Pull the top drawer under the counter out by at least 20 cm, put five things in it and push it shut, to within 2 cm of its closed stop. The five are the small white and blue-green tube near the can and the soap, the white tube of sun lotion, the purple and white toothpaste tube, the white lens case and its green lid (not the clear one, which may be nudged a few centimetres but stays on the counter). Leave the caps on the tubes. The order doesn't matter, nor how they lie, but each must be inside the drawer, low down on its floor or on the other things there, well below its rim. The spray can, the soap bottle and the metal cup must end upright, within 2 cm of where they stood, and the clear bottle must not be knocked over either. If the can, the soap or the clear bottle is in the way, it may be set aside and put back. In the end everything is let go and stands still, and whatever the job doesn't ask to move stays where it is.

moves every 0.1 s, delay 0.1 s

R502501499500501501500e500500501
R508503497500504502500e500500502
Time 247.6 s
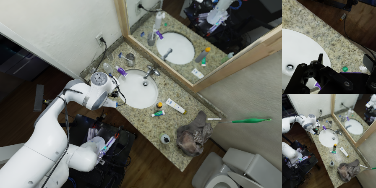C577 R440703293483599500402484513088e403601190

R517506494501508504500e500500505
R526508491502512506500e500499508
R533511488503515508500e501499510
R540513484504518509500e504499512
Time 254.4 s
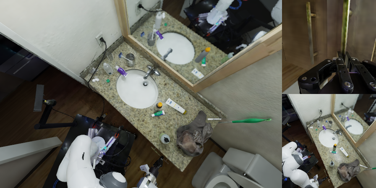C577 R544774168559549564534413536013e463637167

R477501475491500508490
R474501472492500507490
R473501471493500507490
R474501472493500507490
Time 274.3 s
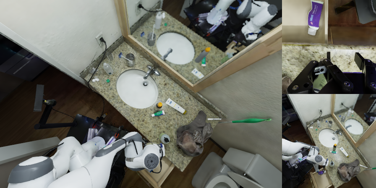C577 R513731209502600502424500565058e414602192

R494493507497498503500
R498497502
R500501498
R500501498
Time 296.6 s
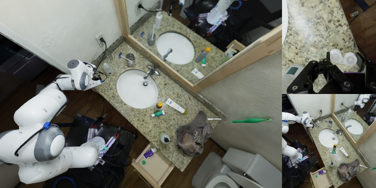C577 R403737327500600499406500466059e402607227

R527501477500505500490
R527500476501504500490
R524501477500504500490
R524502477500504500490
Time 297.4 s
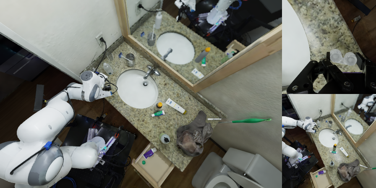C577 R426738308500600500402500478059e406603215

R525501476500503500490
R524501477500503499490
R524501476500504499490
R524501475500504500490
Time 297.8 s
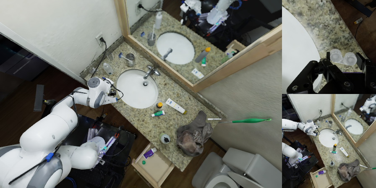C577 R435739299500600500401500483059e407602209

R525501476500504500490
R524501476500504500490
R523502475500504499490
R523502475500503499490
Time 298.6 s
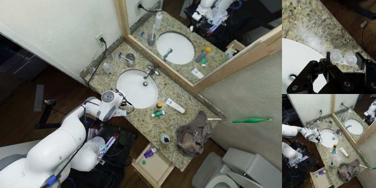C577 R457740277500600500400500497059e409601199

R522501474500504500490
R523501474500504500490
R522501474500504500490
R521501474500504499490
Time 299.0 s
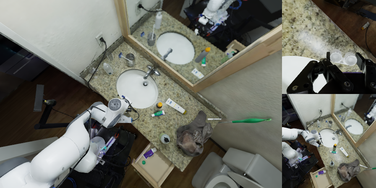C577 R466740266499600500400500504059e409601195

R521502473500504499490
R521501473500505500490
R521501473500505500490
R520501473500504500490
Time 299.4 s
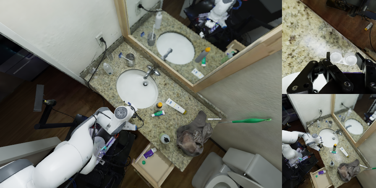C577 R475741255500600500401500511059e409601193

R520501472500504500490
R519501473500505500490
R520501473500505500490
R520501472500505500490
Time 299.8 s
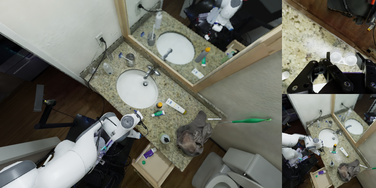C577 R484741243500600500402500519059e410602191

R520502471500505500490
R519502472500504499490
R518502472500505499490
R518502470499506500490
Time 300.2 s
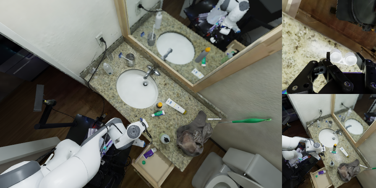C577 R491742231500600501404500527059e411602190

R518502470499505500490
R517502471499505500490
R515502471500505500490
R515501470500505500490
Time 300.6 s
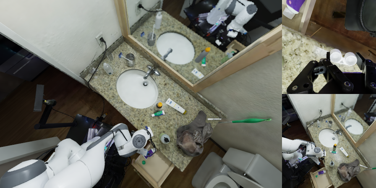C577 R499743218500600500406500535059e413602190

R515501470500506500490
R515502470500506500490
R514502470500506500490
R513502469500506500490
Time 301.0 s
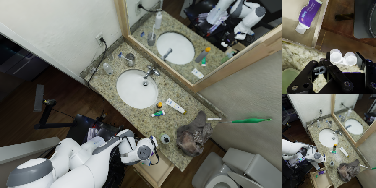C577 R505743205500600500410500544059e416602191

R512501468500506501490
R511501468500506501490
R510501469500506500490
R509501468500506500490
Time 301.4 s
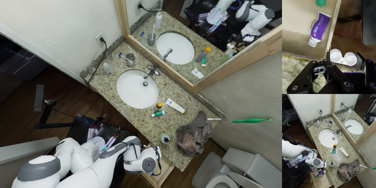C577 R510743191500600500415500552059e420603193

R508502467500506500490
R507501467500507500490
R506502468500507501490
R505501467500506501490
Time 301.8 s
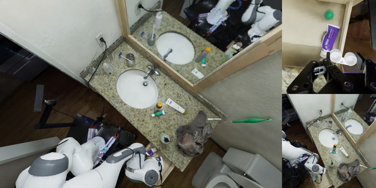C577 R512744177500600500421500561059e424604196

R506507468500506500490
R506512470500505500490
R507515471500504500490
R509519476
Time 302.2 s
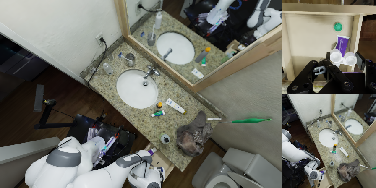C577 R514748163500600500426500567059e433607200

R508523479
R507526478
R509527481
R510528484
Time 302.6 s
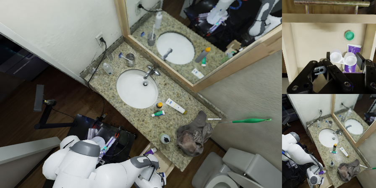C577 R517758154500600500426500568059e446615203

R508529484
R507528488
R506523494
R504519497
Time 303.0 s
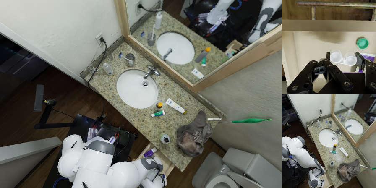C577 R520770149500600500426500567059e457622202

R503515497
R503512496
R502510498
R501509500
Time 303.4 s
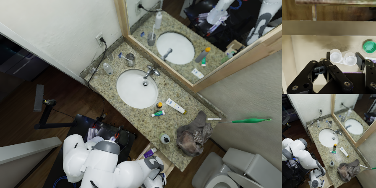C577 R520775147500600500426500568059e461626201

R501508501
R502507500
R501507499
R501508500
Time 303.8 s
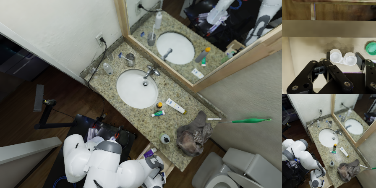C577 R520778147500600500426500567059e463628201

R501505501
R501502500
hold
hold
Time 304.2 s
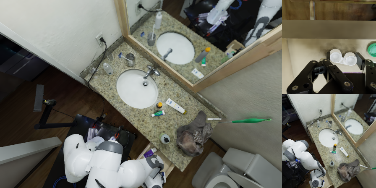C577 R520779147500600500426500567059e463629201

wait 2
R500500501500500500514
R500500501500500500511
R500485502500500500511
R499471502500500500506
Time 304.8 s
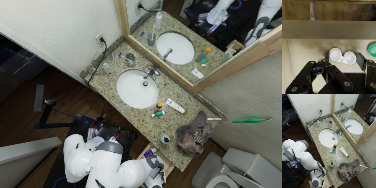C577 R521778147500600500426500567071e460626201

R492456516
R486453527
R484455537499502501500
R485458538499504501500
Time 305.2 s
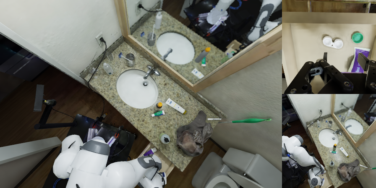C577 R518759158501600501427500568070e446615202

R485460538499505501491
R486460539499506501491
R486462541500506501487
R487463540500506501495
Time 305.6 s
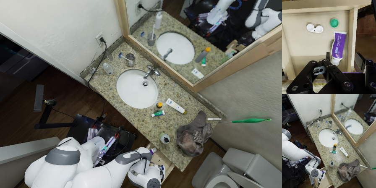C577 R513742175500600501432500574061e424605195

R489465537499506500491
R490468535499505500500
R493482523499503500495
R496492510
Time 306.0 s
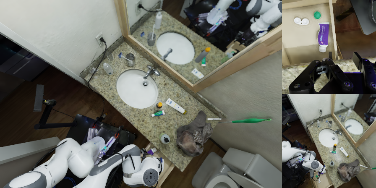C577 R509729190500600501437499578051e409603181

hold
hold
hold
hold
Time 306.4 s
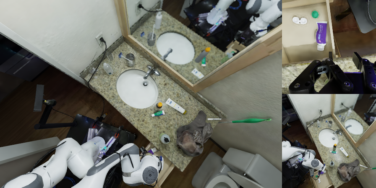C577 R509729190500600501438500578050e407603180

hold
hold
R502499503499502500500e502499503
R508495513499504498500e503498509
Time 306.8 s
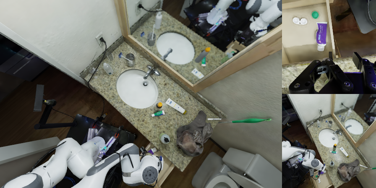C577 R509729190501600500439500579050e408603181

R515490526498506496500e505497516
R520489539498508495500e508497523
R521490549499509494500e510497527
R519492559501511494500e510498529
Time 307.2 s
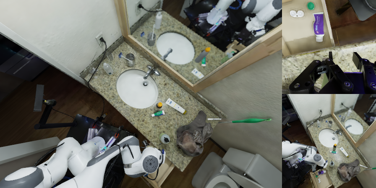C577 R517724206508600498448506585050e409602188

R514495565502511494500e510499529
R510498570503511495500e511500528
R504502569504510497500e511501526
R499505564505509498500e511502523
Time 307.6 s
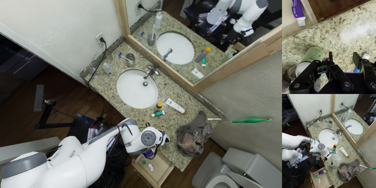C577 R520723231515599500461506592050e413602197

R496505555505508499500e509502518
R495505542504506499500e507502512
R498503524503503500500e505501507
R500502508e503501503
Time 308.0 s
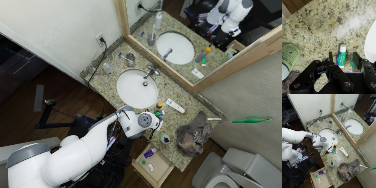C577 R518724254517598504471501596050e416602204

hold
hold
R500501502
hold
